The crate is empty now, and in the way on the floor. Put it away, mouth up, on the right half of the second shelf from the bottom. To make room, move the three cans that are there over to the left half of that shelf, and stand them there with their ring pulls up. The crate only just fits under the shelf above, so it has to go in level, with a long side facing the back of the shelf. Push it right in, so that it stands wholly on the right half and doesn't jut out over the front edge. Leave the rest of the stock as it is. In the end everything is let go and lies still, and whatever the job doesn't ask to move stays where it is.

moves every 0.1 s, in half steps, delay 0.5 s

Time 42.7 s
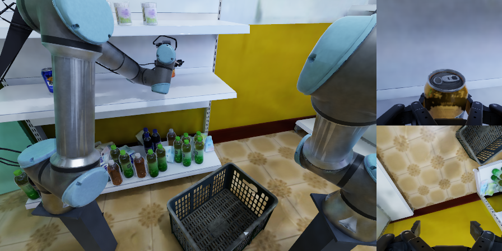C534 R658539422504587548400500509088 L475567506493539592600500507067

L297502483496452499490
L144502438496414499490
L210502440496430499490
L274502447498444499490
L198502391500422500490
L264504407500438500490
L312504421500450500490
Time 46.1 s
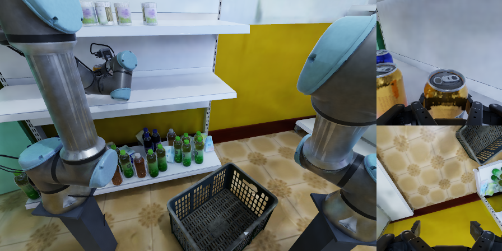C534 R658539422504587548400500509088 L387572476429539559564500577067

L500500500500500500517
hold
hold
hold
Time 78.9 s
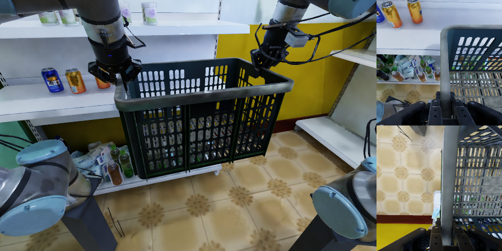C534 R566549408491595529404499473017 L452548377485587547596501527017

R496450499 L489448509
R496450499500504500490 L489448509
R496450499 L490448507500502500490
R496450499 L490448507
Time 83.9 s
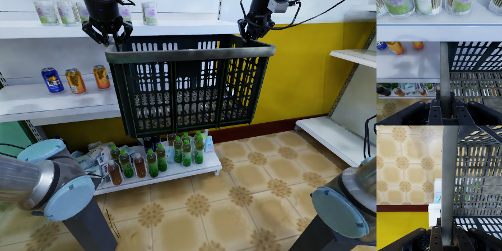C534 R558531431491594532403499475017 L443528402486586550597502525017

R488496544 L487498546
R488496542 L488498542
R490496535 L490498535
R491498531 L491498533
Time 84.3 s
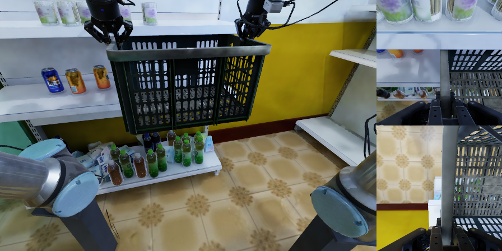C534 R556531437491594532403499476017 L442528407486586550597502525017

R492498529 L492500529
R492498527 L492500529
R493498525 L492500527
R494498523 L493500525
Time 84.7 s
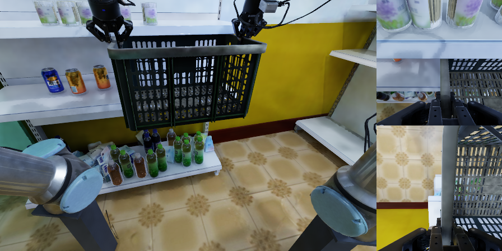C534 R555531442491594532403499475017 L441528413486586550597502525017

R494498521 L494500523
R494498521 L494500521
R495498519 L495500519
R495498517 L495500517
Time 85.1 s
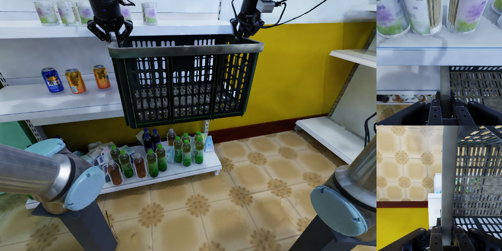C534 R554531445491594532403499475017 L440528416486586550597502525017

R494498515 L496498515
R494498513 L496498513
R495498511 L497498512
R497498512 L497498512
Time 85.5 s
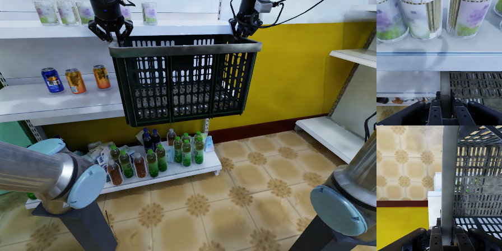C534 R553531448491594532403499475017 L439528419486586550597502525017

R497498510 L497498512
R497498510 L497498510
R497498510 L497498510
R495498509 L497498510
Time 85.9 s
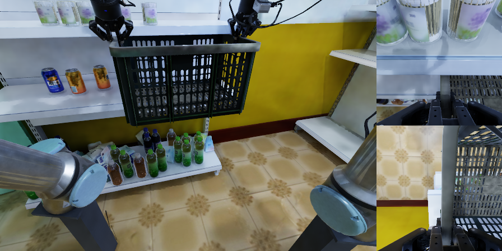C534 R553531450491594532403499475017 L439528420486586550597502525017

R495498509 L497498510
R495498509 L497498510
R498498508 L497498510
R498498508 L497498510
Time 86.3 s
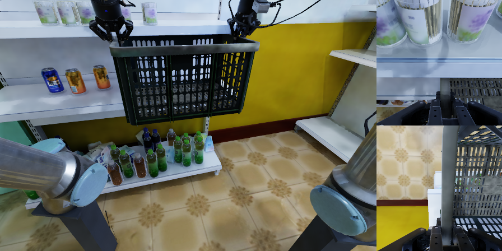C534 R553531451491594532403499475017 L439529422486586550597502525017

R498498508 L497498510
R498498508 L497498510
R496498505 L498498508
R497496503 L498498506
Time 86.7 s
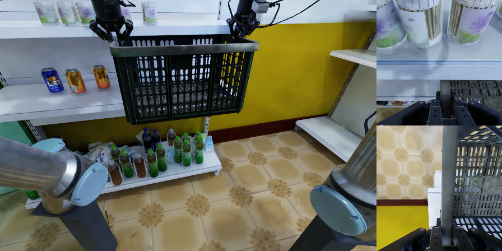C534 R552531452491594532403499475017 L438529422486586550597502525017

R498496501 L499498504
hold
hold
hold
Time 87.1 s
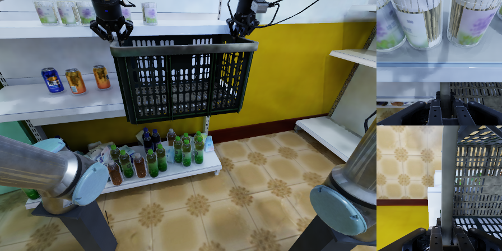C534 R552531453491594532403499476017 L438529423486586550597502525017

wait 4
R500500500499500502540
R500500500499500502540
R500500500500500500540
R500500500500500500540
R502500501500500500540
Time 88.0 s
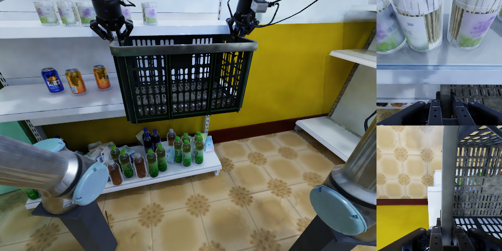C534 R552531453491594532403499475017 L438528424486585550597502525017

R502500501500500500525
R502502501500500500511
R501502498500500500505
R500502500
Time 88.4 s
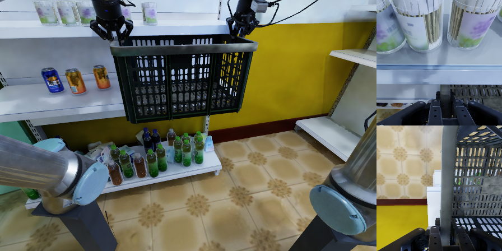C534 R552531453490594532403498475029 L438528424486585550597501525017

hold
hold
hold
hold
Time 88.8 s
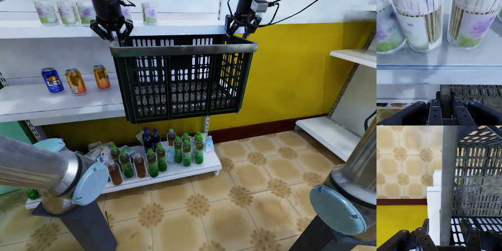C534 R552531453490594532403498475061 L438528424486585550597501525017

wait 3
R501488496
R502478492
R503466488
R504458485
R505454483
R505454483
R505454483
R505452483
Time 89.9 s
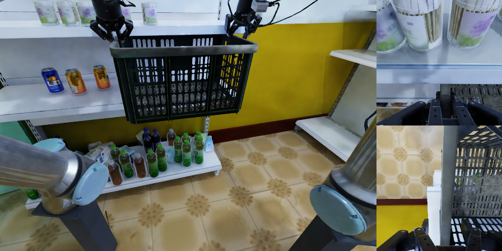C534 R552530453490594532403498475062 L438528424486585550597502525017

R505452483
R505450483
R505450483
R505454483
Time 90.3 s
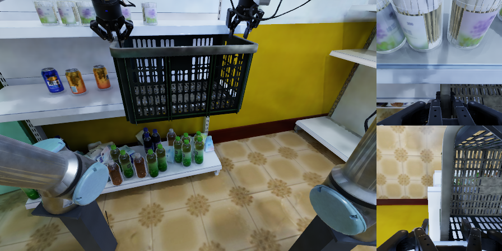C534 R553525451490594532403498475062 L438528424486585550597502525017

R504464487
R501476490
R500486494
R499492496
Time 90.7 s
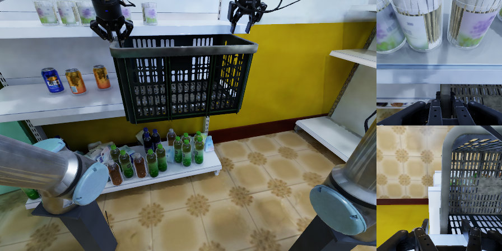C534 R553520450490594532403498475062 L438528424486585550597502525017

R499494498
R501496498
hold
hold
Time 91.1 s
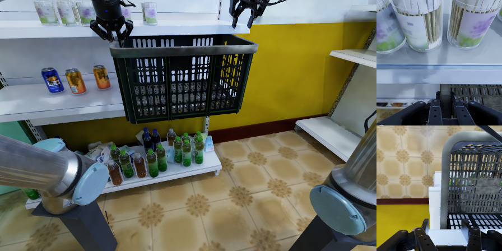C534 R554516448490594532403498475062 L438528424486585550597502525017

hold
R491502493502500499500
R468506481507500496500
R433512456515500492500
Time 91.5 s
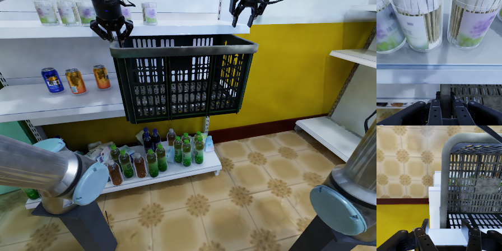C534 R554515448490594532403498475062 L438528424486585550597502525017

R396520427525498491500
R362522393536498489500
R337520357545498494500
R323516324554498501500
R360510353543500504500
R366504332547500511500
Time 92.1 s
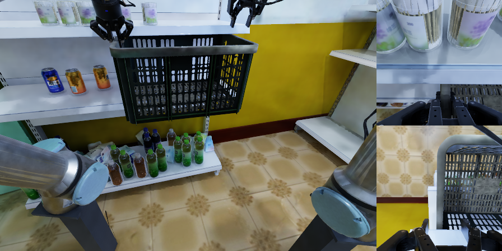C534 R550515445492594534403501475062 L438528424486585550597502525017

R377498316547500517500
R386494298549498524500
R400490293546498529500
R422490310539496530500
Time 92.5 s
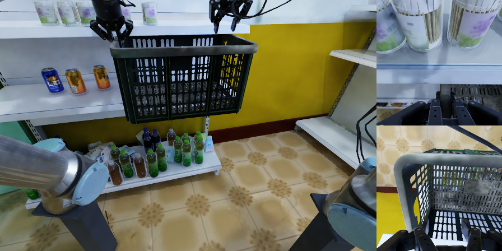C534 R532518430495587550404508475062 L438528424486585550597502525017

R448492351530498527500
R470494400520498518500
R483498441511498511500
R492500471505500505500
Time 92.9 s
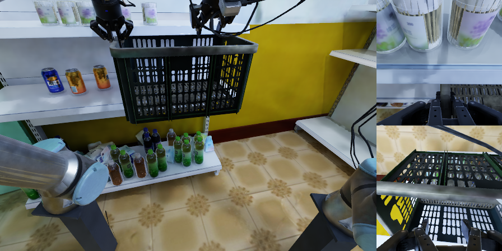C534 R516518409490575566403508476062 L438528424486585550597502525017

R496502486
R498502493
hold
hold
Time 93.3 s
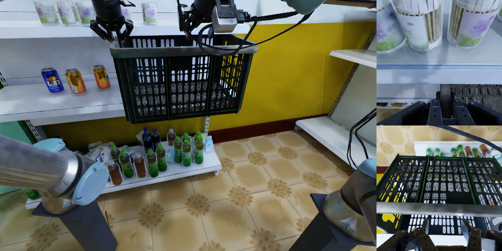C534 R509516390482563575403501476062 L438528424486585550597502525017

hold
hold
hold
hold
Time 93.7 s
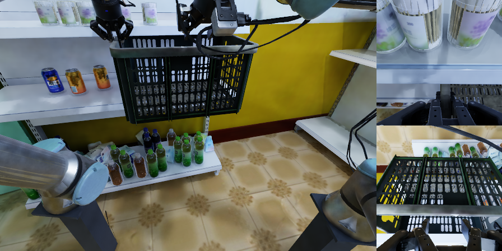C534 R508516387480562576403499476062 L438528424486585550597502525017

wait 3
R499504504502500501500
R492514512508498502500
R483528522513498504500
R480544534521498506500
R481558538527498508500
R487566540531500509500
R496568536531502509500
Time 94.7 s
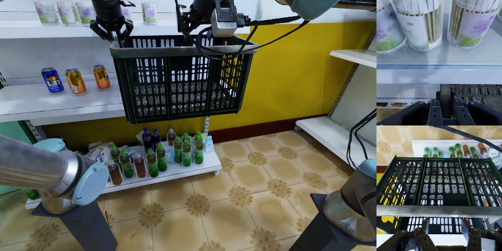C534 R508517387481562576403499476062 L438528424486585550597502525017

R504562530529502508500
R509548521521502506500
R509532513515502504500
R507518506510500503500
